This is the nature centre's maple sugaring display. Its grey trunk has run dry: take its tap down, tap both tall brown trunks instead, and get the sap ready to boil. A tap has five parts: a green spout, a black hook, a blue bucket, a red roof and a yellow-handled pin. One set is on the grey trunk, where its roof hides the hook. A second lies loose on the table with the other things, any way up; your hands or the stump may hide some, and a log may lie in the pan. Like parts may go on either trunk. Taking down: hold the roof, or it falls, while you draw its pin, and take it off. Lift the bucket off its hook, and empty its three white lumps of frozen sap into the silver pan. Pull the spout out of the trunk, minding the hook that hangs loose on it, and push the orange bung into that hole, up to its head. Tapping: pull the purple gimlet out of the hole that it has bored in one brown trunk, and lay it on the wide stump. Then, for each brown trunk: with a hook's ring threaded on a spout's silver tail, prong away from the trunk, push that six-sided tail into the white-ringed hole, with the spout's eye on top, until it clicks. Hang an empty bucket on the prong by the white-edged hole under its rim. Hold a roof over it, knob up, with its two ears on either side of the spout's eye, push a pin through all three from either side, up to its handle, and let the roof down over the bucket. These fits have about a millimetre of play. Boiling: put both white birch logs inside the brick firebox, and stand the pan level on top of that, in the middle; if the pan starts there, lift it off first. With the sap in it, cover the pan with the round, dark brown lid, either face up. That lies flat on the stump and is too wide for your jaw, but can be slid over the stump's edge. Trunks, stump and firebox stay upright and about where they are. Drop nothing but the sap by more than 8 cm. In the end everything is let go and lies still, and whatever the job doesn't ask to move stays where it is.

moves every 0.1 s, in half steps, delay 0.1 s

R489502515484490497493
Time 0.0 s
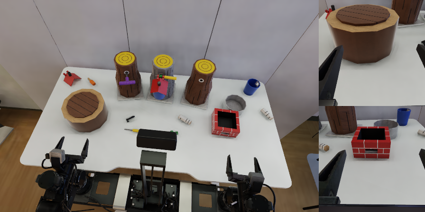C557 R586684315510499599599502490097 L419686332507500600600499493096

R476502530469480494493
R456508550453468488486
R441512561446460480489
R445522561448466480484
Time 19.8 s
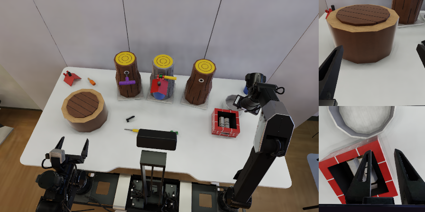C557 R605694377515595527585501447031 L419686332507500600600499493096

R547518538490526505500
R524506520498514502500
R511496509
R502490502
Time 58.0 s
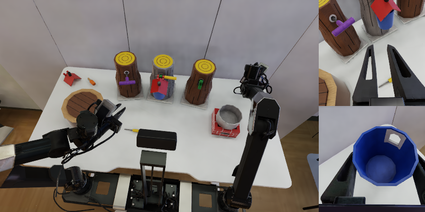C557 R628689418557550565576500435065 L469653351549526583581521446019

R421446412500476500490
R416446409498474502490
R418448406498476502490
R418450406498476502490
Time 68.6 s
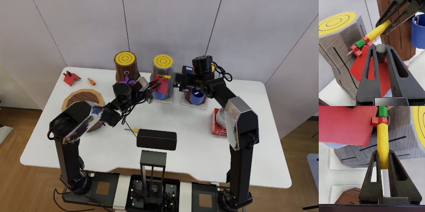C557 R518667400434551556513434574012 L504663390578499563561524425014

R498504500 L504506498
L502504498
L502504498
L502504498
L502504498
L502504498
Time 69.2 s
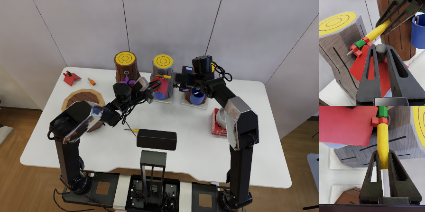C557 R518667400435551556513434574012 L504663390578499563561524425014

L502502498
L502502498
L502504498
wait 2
R512504497
R526504496
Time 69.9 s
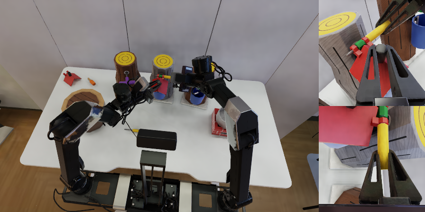C557 R518667400435551556512434574012 L504663390578499563561524424014

R538500495
R544498494
R548500494
R548500494
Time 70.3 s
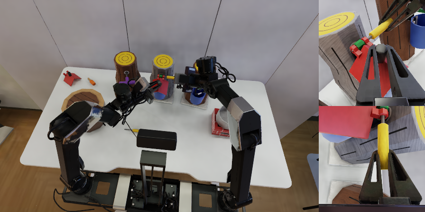C557 R522667400433550555511434574012 L505663390578499562561524424014

R546498492
R542498493
R530498496
R520498496
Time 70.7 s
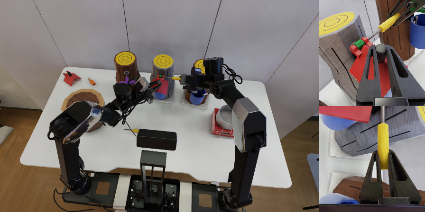C557 R527667399434550555511434574012 L505663390578499562561524424014

R514498497 L498488498
R512498497 L497476492
R512496497 L495472484
R512496499 L494466478
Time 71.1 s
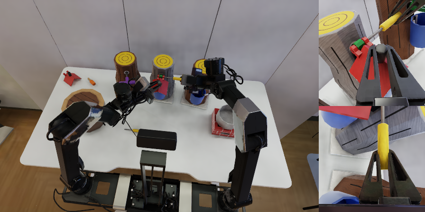C557 R528668399434551555511434575012 L505663390578502562560523424014

R510496501 L494464478506500496490
R508496503 L497464482508500495490
L495468484506500496490
R496498496 L493474487
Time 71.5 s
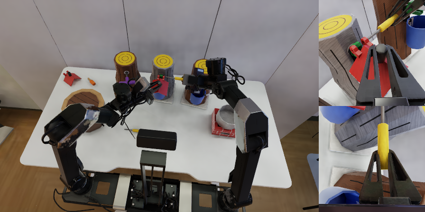C557 R530668399435551556512434574012 L505660387578501562560524424014

L489474487
L489474487
L489474489
L492478495
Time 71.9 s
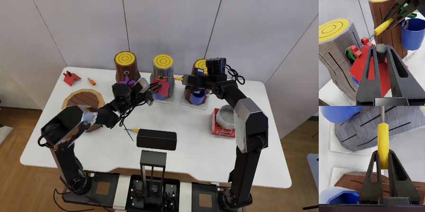C557 R530668399435551556512434574012 L505659384579501561559524423014

L492482499
L492486501
L492484501
L492486501
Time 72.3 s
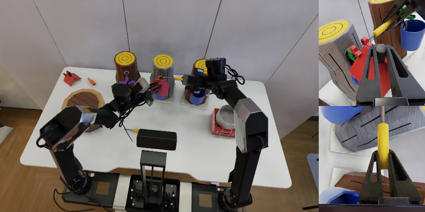C557 R530668399435551556512434575012 L505658384579501561559524423014

L492488501
L494494500
L496496502
hold
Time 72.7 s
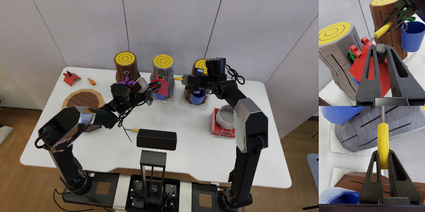C557 R530668399435551556512434575012 L504657383579500562560524424014

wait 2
R513488493
R525476484
R547454466498504498490
R562438453496504498490
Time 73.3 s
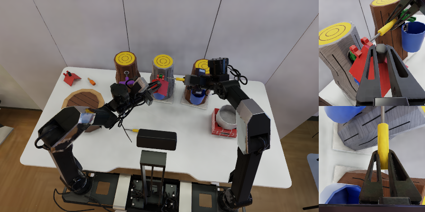C557 R533666396435553554512436576012 L504656383579500562560524424014

R571420436498504500490 L499498484
R576414427500506500490 L497498468
R571418414500506498490 L522494446
R567424406498506500490 L547490434498506500490
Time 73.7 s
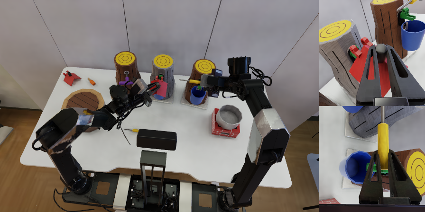C557 R546654383436556553513440579012 L503656381577500564562524425014

R569458434496506502490 L590492450494512504490
R576494468496508502490 L618496476493512507490
R582546519494510502490 L634492489494512504490
R582578551492510505490 L638504491493512507490
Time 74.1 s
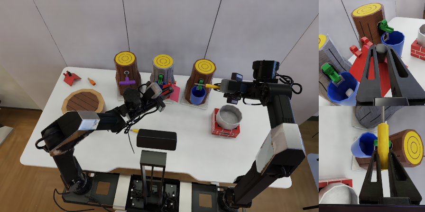C557 R559647371437555555516440579012 L519653374580503560558523422014

R585598559491510507490 L630504493493510507490
R586602551491510507490 L622502492495510506490
R568580541492508505490 L589512507496508504490
R547560536494506504490 L560520521496506502490
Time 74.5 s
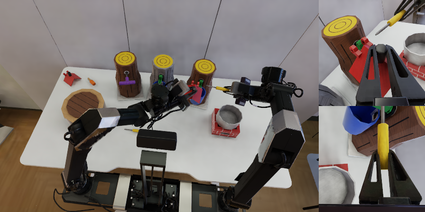C557 R574663381438555556523444580012 L542652373583507555552522418014

R517530539 L531528532
R499512540 L513526535
R494500527 L504518522
R499496512 L503510508
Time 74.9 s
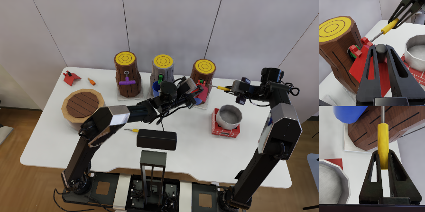C557 R578669387438555555526447581012 L547656378584509553551521416014

R502496506 L504502500
R504496504
R504498504
R504498504
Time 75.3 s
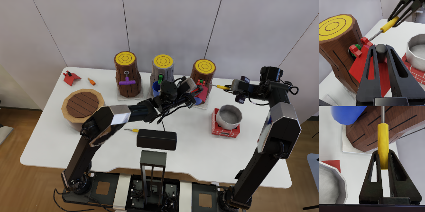C557 R577669388437555556525447581012 L547657379584509554551521417014

R502500504
hold
hold
hold
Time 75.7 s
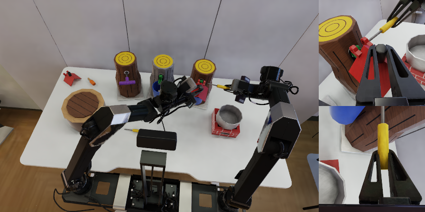C557 R577669389438555556525446581012 L548656379584509553551521416014

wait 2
R498498500 L502508502
R496498500 L502516506
R494498500 L503518510
R492498499 L501514512
R490498499 L501512514
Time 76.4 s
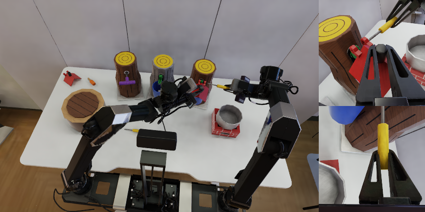C557 R577669389438555556525446581012 L548658380584509553550521416014

R490498499 L501510512
R494498498 L501510512
R496498498 L499506512
R496500498 L499508514
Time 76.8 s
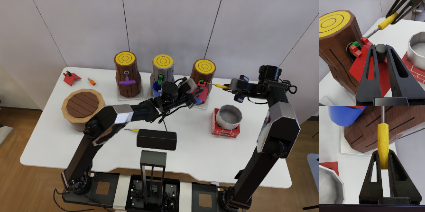C557 R576668389438555556525446581012 L549660381584510553550521416014

R498500498 L499512516
R498500496 L499516518
L497518518
L495520518
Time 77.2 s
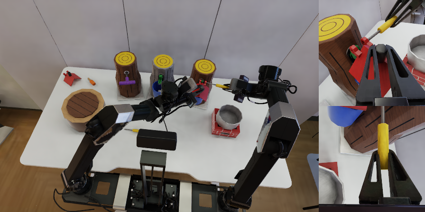C557 R576668389438555556525446580012 L550659381585507552549521416014

L495520516
L495520516
L495520516
L495522514
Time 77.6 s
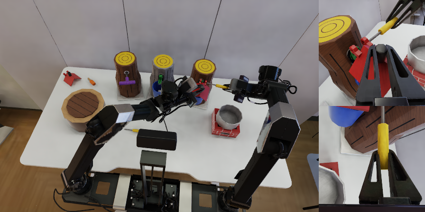C557 R576668389438555556525446580012 L550659381586507551549521415014

L495522514
L497516506
L498516504
L498516504
L498514504
L498514504
L498514504
L498512504
L498512504
L498512504
L498512502
L500510502
L500510502
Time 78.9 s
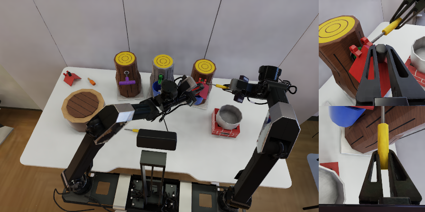C557 R576668389438555556525446580012 L549659383585506552550521416014

L500510502
L498510502
L500510502
L500510502
L500510502
L500510502
L500510502
L500510502
L498506496
L495504490
L495502490
L499496484
L498462480503502494490
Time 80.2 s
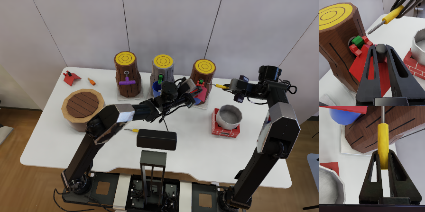C557 R576668389438555556525446580012 L548663383584511553550521416014

L498458476503502494490
L498454474505502494490
L500454478505502494490
L501454482505502492490
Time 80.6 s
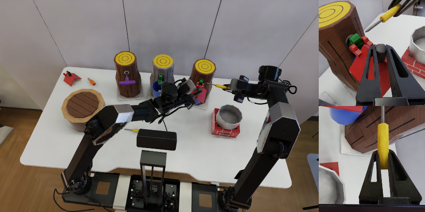C557 R576668389438555556525446580012 L548664382584513553550521416014

L501454486507502491490
L501454486507502491490
L501454486507502491490
L501454486507502491490
L503460488505502492490
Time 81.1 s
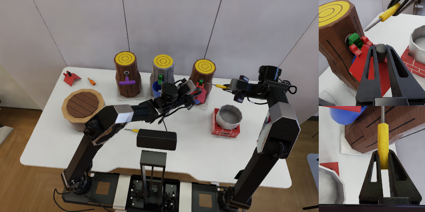C557 R576668389438555556525446580012 L548664381583513553550521416014

L503464490505502492490
L503468492505504492490
L502476494503502494490
L502486496
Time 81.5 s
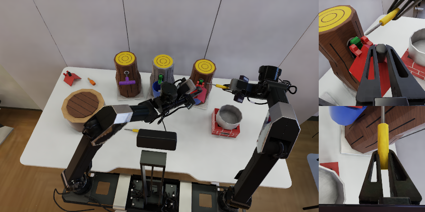C557 R576668389438555556525446580012 L547661381584511554551521417014

L504496496
L504500498
hold
hold
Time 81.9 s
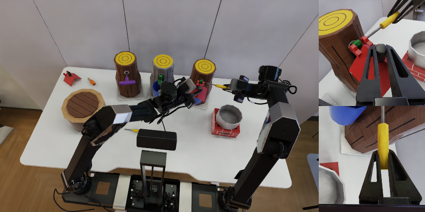C557 R576668389438555556525446580012 L547660380584510554551521417014

L504500498
L508498497500504502490
L506498500
hold
L500504502
L500504502
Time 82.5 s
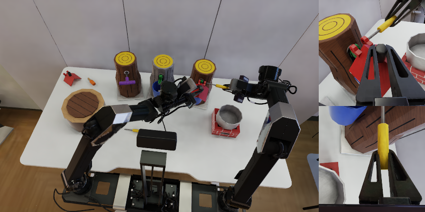C557 R576668389438555556525446580012 L548658380585509552550521416014

hold
hold
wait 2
L496496504498498500490
L492492505
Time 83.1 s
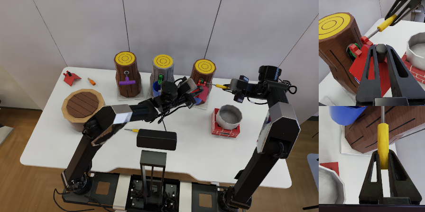C557 R576668389438555556525446580012 L548659380585510552549522416014

L494492502
L496496504
L496496504
L496496504
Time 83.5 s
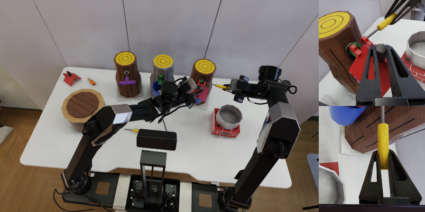C557 R576668389438555556525446580012 L548659380585511552549521416014

L496498504
L496496504
L496498502
hold
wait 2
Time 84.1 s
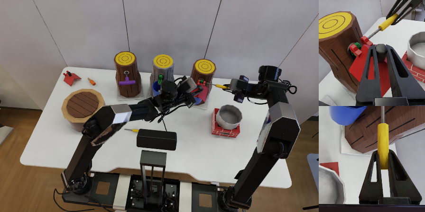C557 R576668389438555556525446580012 L548659380584511552550521416014

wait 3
L502504504
R500502500500498504490 L502510506
L503514508
R502504500 L505510508498500500490
L505514508
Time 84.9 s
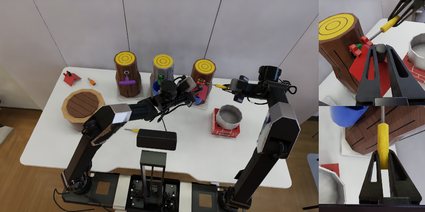C557 R575668389437554556525446581012 L548658381584510553550521416014

L505514508
L505512508
L505512508
L505512508
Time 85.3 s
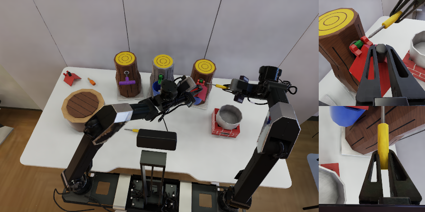C557 R576668389437554556525446580012 L548661383584511553550520416014

L505510510
L505504508
L502502504
hold
